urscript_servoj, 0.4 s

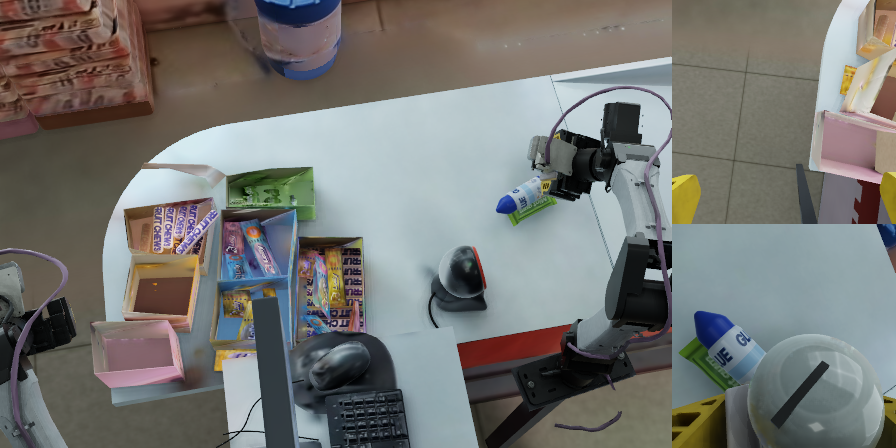R joints -25 88 63 -42 -28 -83, 347 -475 136, 52 27 -81, 80 -49 35, 64. L joints 13 76 97 -83 5 12, 273 450 309, 48 2 -88, 0 -100 -2, 94. Camera -209 122 1504, 38 -12 -92, -31 -95 0
servoj([-0.4306, 1.5275, 1.1032, -0.7288, -0.4863, -1.4496]) # right
rq_move(83) # right
servoj([0.2333, 1.3327, 1.6899, -1.4423, 0.0889, 0.2125]) # left
rq_move(0) # left

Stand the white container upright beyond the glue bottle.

servoj([-0.5512, 1.7296, 1.2136, -0.4804, -0.9755, -1.0845]) # right
rq_move(194) # right
